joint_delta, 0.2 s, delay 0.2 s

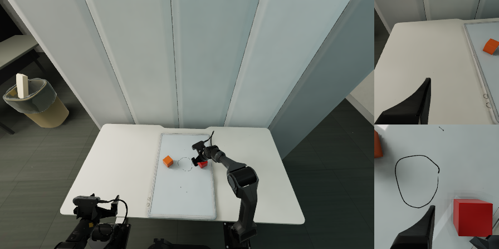R joints 21 113 -71 4 32 -15, 401 -144 87, 28 18 -94, 50 -86 -1, 99. L joints -1 3 -30 0 62 3, 113 304 289, 84 1 -55, -4 -100 -8, 100. Camera -74 -52 1000, 65 0 -76, -1 -100 0

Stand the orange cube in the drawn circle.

R586533415479541553501
